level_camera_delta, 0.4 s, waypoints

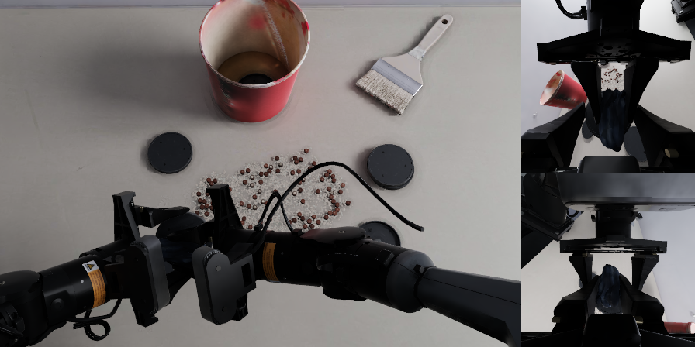R -104 688 193, -85 48 19, -13 -55 82, 30. L -104 698 207, 70 53 47, 13 56 -82, 73. Camera 850, -1 92 40, 100 1 0

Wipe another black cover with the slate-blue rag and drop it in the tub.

R509498504501500502470 L503498497501501498459
